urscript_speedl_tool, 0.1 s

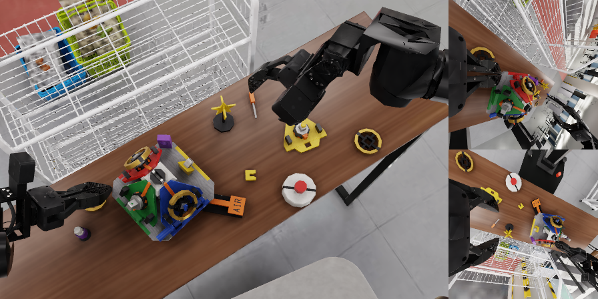R 83 848 419, -42 91 5, -73 -37 57, 75. L -260 988 282, 71 57 42, 68 -40 -61, 0. Camera 1089, 0 93 36, 100 0 0

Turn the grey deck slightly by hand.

speedl(in_tool([0.000, 0.000, 0.000, 0.00, 0.00, 0.00]), a=5) # right
rq_move(56) # right
speedl(in_tool([-0.001, -0.003, -0.003, 0.00, 0.00, 0.00]), a=5) # left
rq_move(255) # left
